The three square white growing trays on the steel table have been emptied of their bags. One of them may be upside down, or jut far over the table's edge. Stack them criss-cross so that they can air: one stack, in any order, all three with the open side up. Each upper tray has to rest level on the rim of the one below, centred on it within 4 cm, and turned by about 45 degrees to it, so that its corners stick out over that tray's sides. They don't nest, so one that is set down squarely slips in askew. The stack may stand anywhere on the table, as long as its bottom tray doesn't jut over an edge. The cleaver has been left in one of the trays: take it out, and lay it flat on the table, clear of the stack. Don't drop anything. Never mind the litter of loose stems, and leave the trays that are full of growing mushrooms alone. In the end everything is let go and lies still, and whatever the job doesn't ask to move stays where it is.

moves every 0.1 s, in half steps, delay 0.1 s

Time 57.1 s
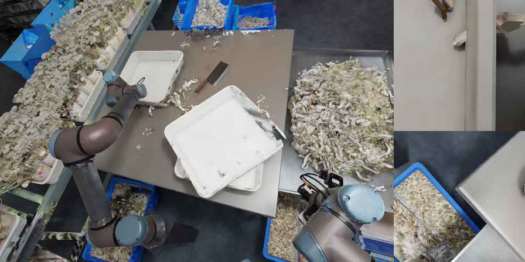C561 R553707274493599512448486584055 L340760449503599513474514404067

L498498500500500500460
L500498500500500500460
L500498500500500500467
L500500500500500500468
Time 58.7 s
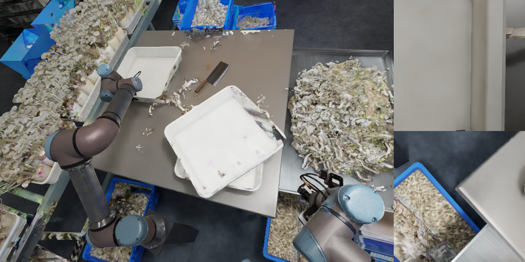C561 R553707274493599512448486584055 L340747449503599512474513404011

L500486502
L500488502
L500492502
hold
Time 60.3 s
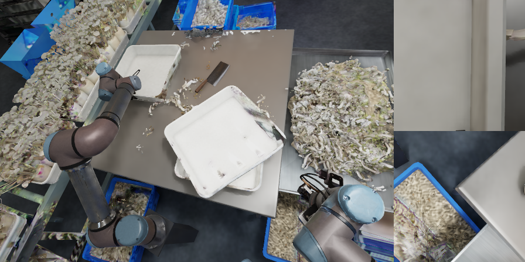C561 R553707274493599512448486584055 L340745449503599513474514404011

L542404443500526500490
L558374425500534500490
L568354414500540500490
L576340407500544500490
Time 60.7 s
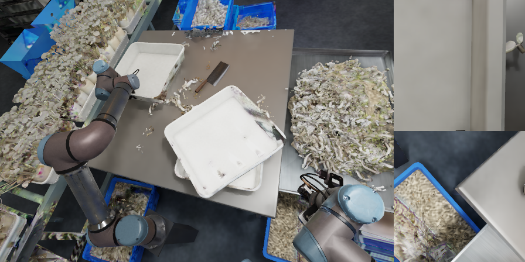C561 R553707274493599512448486584055 L344735444505599513466514407011

L579332402500546500490
L586340393500550500490
L594350386500554500490
L608388375500562500490
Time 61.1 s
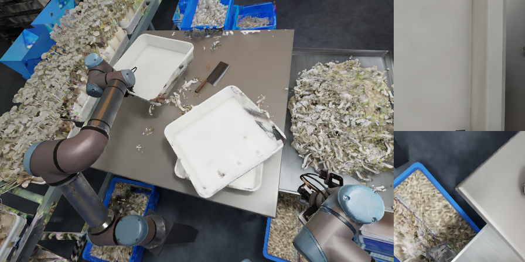C561 R553707274493599512448486584055 L353716433507599512449514415011

L621424365500568500490
L633456360500572500490
L640476357500576500490
L647488358500576500490
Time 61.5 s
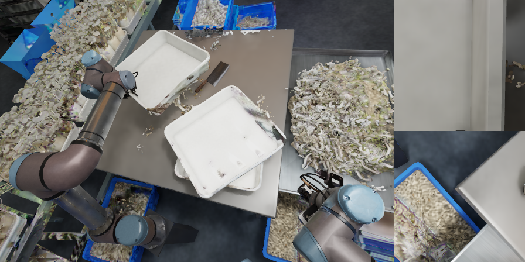C561 R553707274493599512448486584055 L367705418510599510428514432011

L653492359500578500490
L657494363500578500490
L661494364500578500490
L666496366500578500490
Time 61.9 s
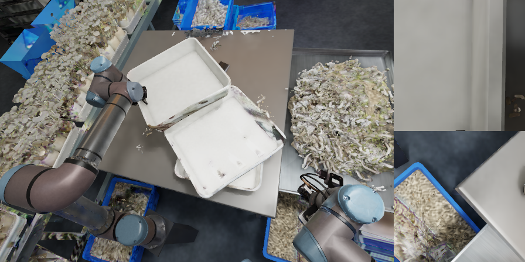C561 R553707274493599512448486584055 L385704401512599506410514458011

L668496368498576500490
L670496369498576500490
L672496371498574500490
L667498378498570500490
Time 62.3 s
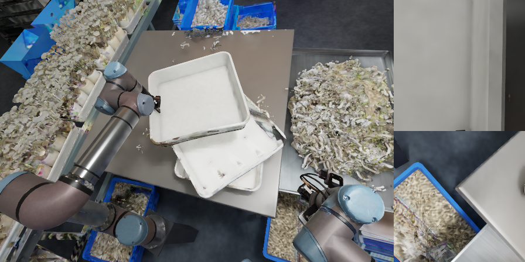C561 R553707274493599512448486584055 L406703386514599502402514488011

L662502385500568500490
L628516409500552500490
L597532430500540500490
L559530455500524500490
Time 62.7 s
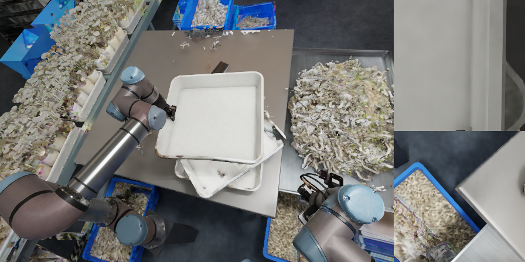C561 R553707274493599512448486584055 L424704373513599498402514515011

L533524474500514500490
L516514486500508500490
L509506491
L504504496
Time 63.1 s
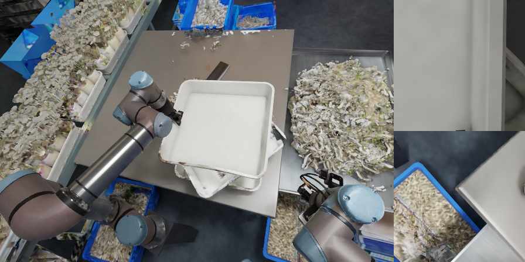C561 R553707274493599512448486584055 L430707369513599497404514523011

L502502496
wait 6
L498510500
L496522498
L494528499
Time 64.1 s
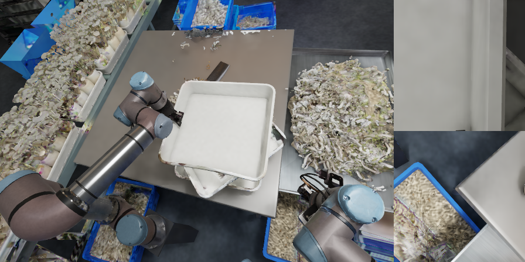C561 R553707274493599512448486584055 L430707368513599497404514524011

L494530499
L496530498
L496528500
L498526500
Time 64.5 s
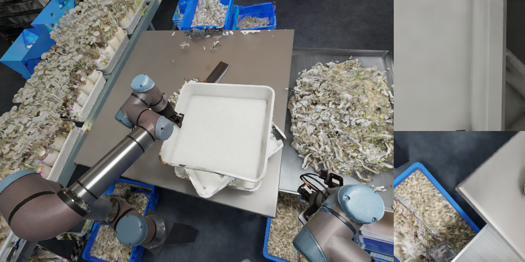C561 R553707274493599512448486584055 L430710368513599497404514524011

L498526500
L498520502
L498514502
L498508502
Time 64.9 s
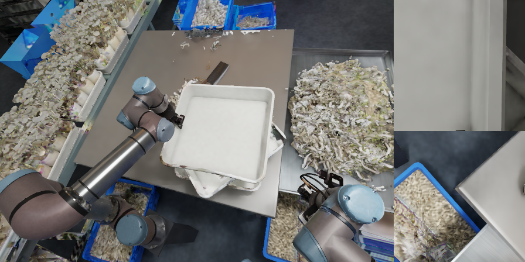C561 R553707274493599512448486584055 L430713368513599497404514524011

L498504502
hold
hold
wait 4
L500500500500500500540
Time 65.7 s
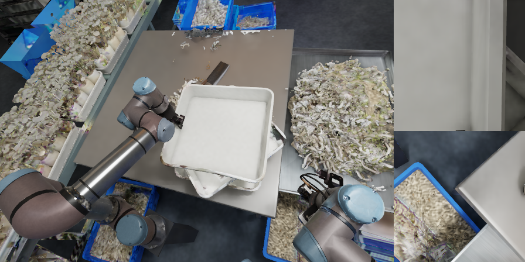C561 R553707274493599512448486584055 L429714368513599497404514524011

L500500500500500500540
L500500500500500500540
L500500500500500500540
L498482500498500496540
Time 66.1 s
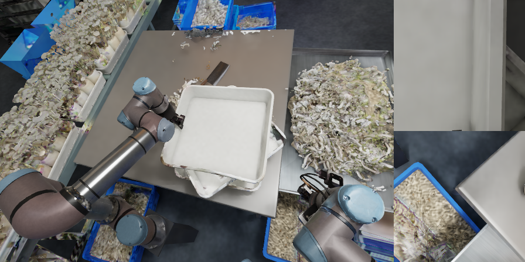C561 R553707274493599512448486584055 L430714368513599497404514524025

L496466500497500494538
L490426501497500488522
L486390502496500482519
L455368509495500478516
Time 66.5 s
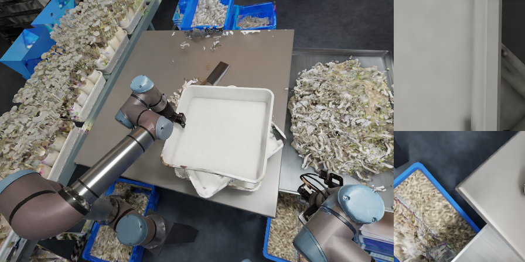C561 R553707274493599512448486584055 L429710368516599496404516523059

L425358517495500476505
L380386528496500480500
L345416536496500486500
L320446543499500492500
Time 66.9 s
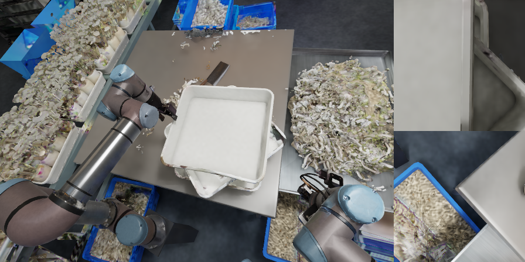C561 R553707274493599512448486584055 L421695370524597494406525523070

L306466545
L308480544
L316486542
L345490536
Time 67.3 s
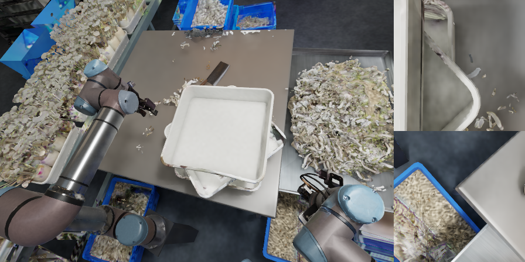C561 R553707274493599512448486584055 L399690376527596494407527523070

L374492529
L415494518
L447498510
L470498505
